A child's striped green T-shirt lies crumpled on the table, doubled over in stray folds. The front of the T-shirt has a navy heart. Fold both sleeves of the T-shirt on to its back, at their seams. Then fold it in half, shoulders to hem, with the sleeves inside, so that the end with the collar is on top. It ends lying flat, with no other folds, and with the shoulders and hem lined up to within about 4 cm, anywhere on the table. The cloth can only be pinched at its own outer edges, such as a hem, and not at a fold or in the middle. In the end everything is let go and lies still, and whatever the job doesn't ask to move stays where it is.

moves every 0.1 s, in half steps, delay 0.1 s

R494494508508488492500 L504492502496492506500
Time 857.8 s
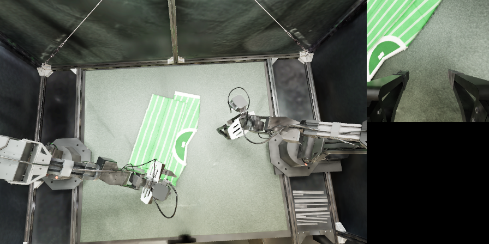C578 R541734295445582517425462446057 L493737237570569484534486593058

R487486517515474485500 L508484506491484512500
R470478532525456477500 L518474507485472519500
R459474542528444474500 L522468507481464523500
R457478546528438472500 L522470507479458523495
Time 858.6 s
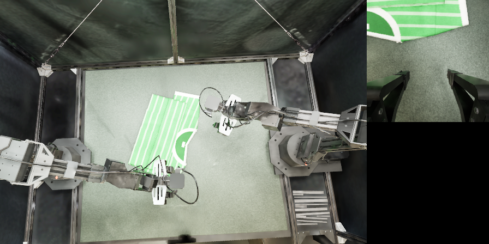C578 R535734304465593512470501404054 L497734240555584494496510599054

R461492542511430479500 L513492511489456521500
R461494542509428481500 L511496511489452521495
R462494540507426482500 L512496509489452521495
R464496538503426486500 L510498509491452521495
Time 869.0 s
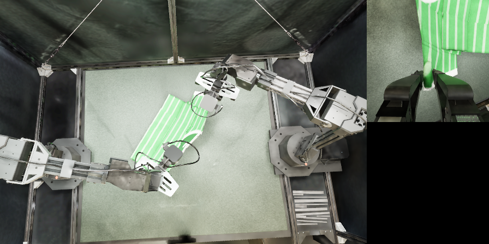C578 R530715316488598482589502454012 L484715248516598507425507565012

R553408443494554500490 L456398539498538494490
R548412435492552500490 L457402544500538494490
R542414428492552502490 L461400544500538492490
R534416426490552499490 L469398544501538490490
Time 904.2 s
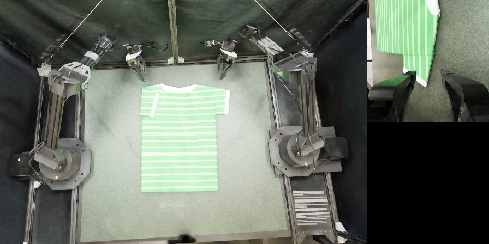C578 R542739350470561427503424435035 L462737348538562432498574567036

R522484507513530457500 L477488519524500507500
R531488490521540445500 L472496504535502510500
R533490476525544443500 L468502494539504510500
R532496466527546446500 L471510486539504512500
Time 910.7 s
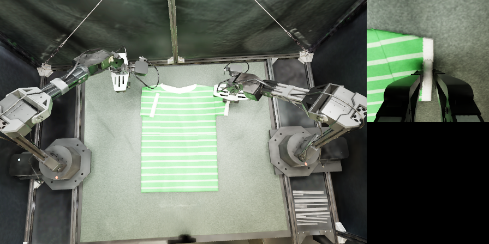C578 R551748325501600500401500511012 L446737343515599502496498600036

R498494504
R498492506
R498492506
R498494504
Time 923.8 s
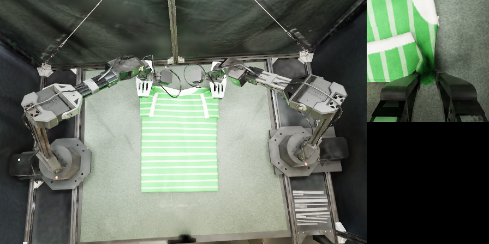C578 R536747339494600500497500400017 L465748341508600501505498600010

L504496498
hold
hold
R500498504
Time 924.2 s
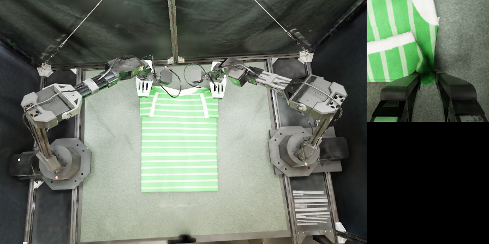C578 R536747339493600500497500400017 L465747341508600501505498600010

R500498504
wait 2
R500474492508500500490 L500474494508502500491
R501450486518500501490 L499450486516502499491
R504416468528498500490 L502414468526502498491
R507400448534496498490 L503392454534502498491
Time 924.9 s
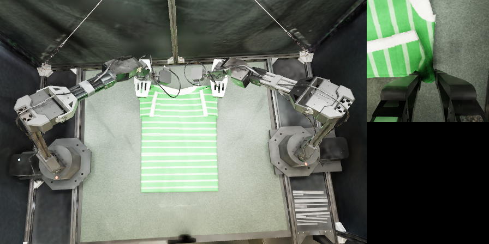C578 R536738339491599510494510401016 L464739340509599510504490599010

R508398432536494498490 L502386438538504498491
R511402422534494496490 L500392426536506498491
R511412413534494496490 L499402416536506498491
R511418409532494496490 L497410412534506498491
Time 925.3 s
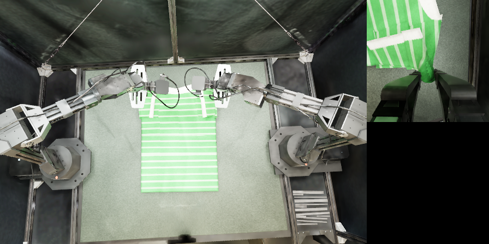C578 R535719328489595529494529404016 L464721329511595529503471596010

R510434398530494496490 L496428400532506498491
R510448392530496496490 L497442390530506500491
R509458386530494496490 L499452382528508500491
R509462384528494496490 L501456382528508502491
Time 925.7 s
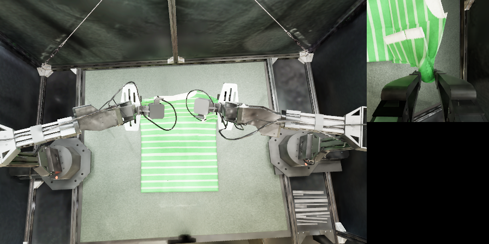C578 R535704307486587548494547412016 L463705307515587548502452587010

R507476382528494496490 L499470380526506502491
R507488382530496496490 L499484376528506502491
R503506380530494498490 L500508374526506502491
R499524380528494496490 L502522372526508502491
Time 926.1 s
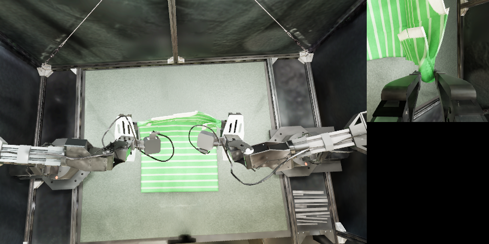C578 R536699285484579559494559420016 L463700284519579559501440580010

R497548384526496496490 L501546380524506503491
R495562387524496495490 L501564384524504505491
R494572391522496497490 L501580390522504507491
R494578393522496497490 L500584392520504507491
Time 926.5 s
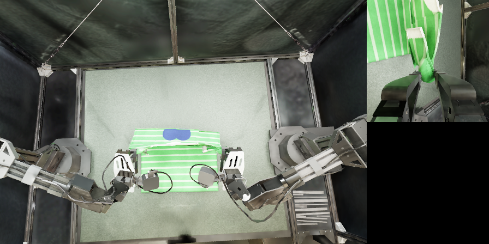C578 R536706266483573567495567426016 L462707265520573565501433574010

R496580404518498497490 L500584402518504505491
R495580412516498497490 L502582406516502505491
R499582420516498497490 L503582412514502505491
R501584422514498497490 L503584414512502503491
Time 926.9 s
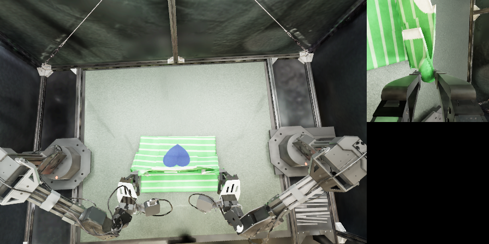C578 R536719249482568572495572431016 L462720248520568571503427569010

R502576436512498497490 L502576430510502503491
R501566450510498499490 L499568444508502502491
R500560464508498498490 L500562460506500502491
R500558470506498498490 L502560464
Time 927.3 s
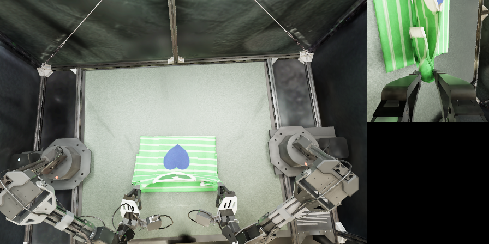C578 R536732237483565574496575434016 L462733235519565573504425566010

R501550476506498500490 L502552472
R501544480506498500490 L501544476
R503532488506498498490 L501534482
R502526492 L501526486
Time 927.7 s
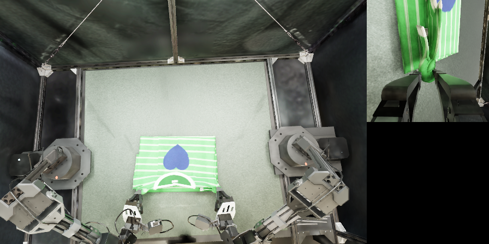C578 R535739233483565574496575434016 L462740231519565574504425566010

R502518498 L500518492
R502512500506500500490 L500514496
R502508500506500500490 L500512498
R504508502506498498490 L500512498
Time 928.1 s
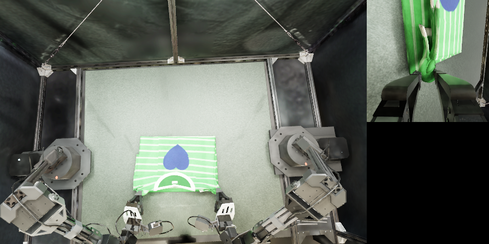C578 R535740232483565574496575434015 L462741231519565573504425566010

R504508500506498498490 L500510498
R504508502506498498490 L500506498
R502506502 L500504498
R502504502
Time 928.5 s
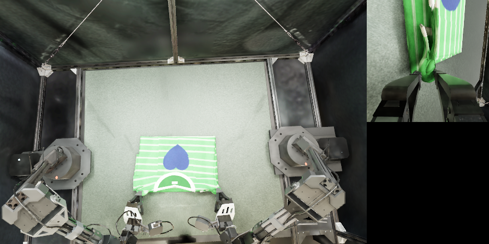C578 R536741232483564575497576435015 L462742230519564574505424565010

hold
hold
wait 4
R508502502 L508500500
R514504503 L512502501
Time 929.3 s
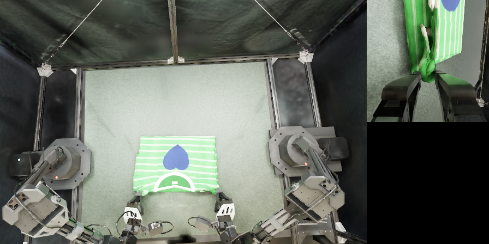C578 R536741233482563575497576435015 L462742230519564574505424565010

R518504501 L516502501
R520506501 L516502503
R520504501 L516502505
R518502501 L518500507
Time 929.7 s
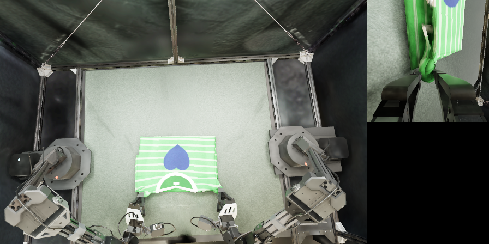C578 R538742233483562576497577436015 L464742229520564574505424565010

R512498501 L512500509
R506496498 L508500508
R502494498 L504500508
R502494500 L504500506
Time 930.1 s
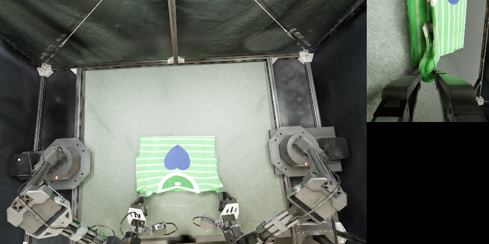C578 R540743233483562576497577436015 L465742229520564574505424565010

R502494500 L504500506
R502492498 L504500506
R502494500 L504498506
R502496500
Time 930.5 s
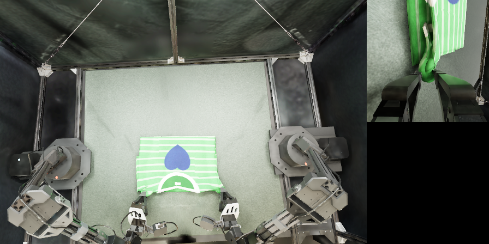C578 R540743233483563576497577436015 L466743230520564574505424565010

hold
hold
hold
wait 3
R498498498500500500524 L500500500500500500529
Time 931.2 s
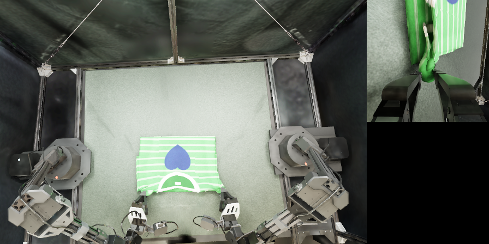C578 R540742233483563576497576436015 L466743230519564574505424565010

R500500500500500500524 L500500498500500500529
R498500498500500500519 L500500500500500500522
L500500500500500500505
hold
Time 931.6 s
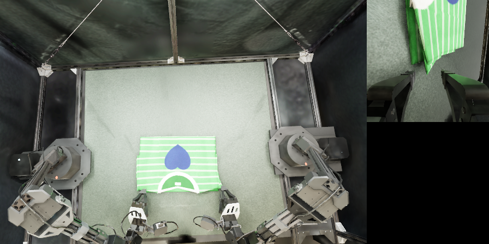C578 R540742233483563576497576436038 L466743230519564574505424564038

hold
hold
R499490490488500501500 L501490488488500499500
R499482478476500501500 L499480478476500499500
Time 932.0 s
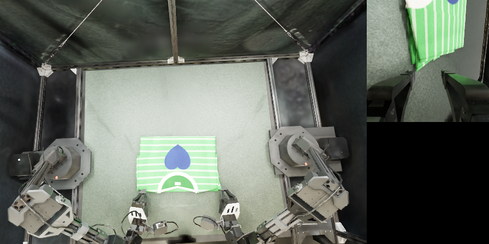C578 R541742233483564575497576435038 L466743230519565574506424565038

R514462473460496504500 L484460471458500494500
R531450478452492505500 L466444470448500491500
R559440491449484507500 L437434480449502483500
R582438503453478509500 L414430493453502477500
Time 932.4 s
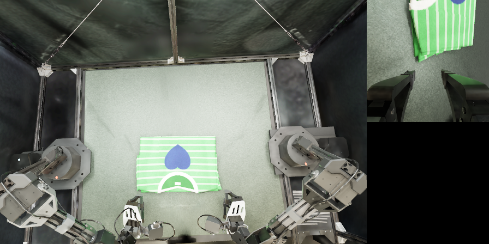C578 R545733228478581554497555416038 L462733226524581554501445583038

R582448507463478510500 L414440495461502480500
R572460508471482510500 L424454495469504484500
R550476509482486507500 L444472499479502491500
R536486508488490503500 L460482498484502493500
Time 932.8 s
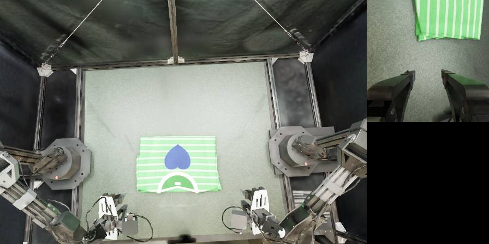C578 R557723229466588533504536407038 L449722226534587536496463593038

R520498505494496500500 L476496497492502498500
R510506503 L486504497
R504510502 L492508498
R502510502 L492510498
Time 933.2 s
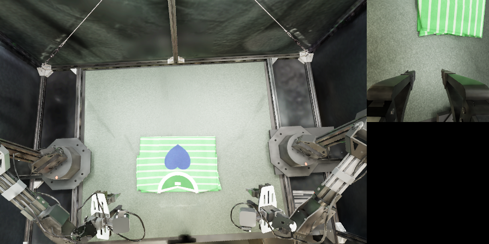C578 R560721229465589529505533406038 L447720226536588533495467594038

R502510502 L492510498
R502508504 L492510498
R500508502 L494506498
R500506500 L496506500
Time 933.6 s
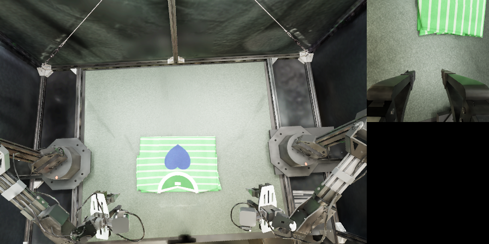C578 R560722229465589529505533406038 L446721226535588533496467594038

R500504500 L498504498
hold
hold
hold
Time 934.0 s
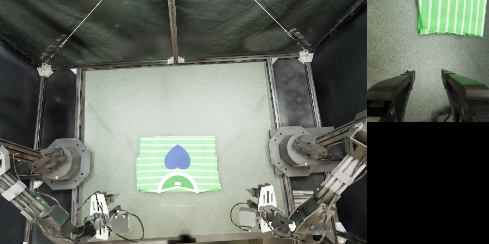C578 R560722229466589530506534406038 L446722225535588533496467594038

hold
hold
hold
hold
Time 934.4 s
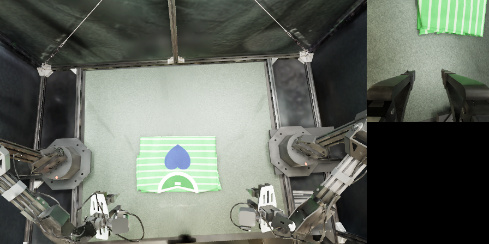C578 R560723229466589530505534406038 L446722225535588533496466594038

hold
hold
hold
hold
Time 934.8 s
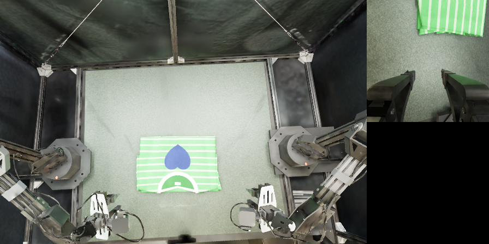C578 R560723229466589530505534406038 L446722225535588533496466594038

hold
hold
hold
hold
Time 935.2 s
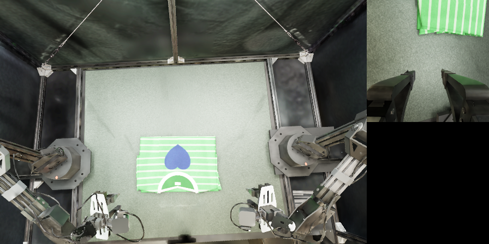C578 R560723230466589530505534406038 L446722225535588533496466594038

done
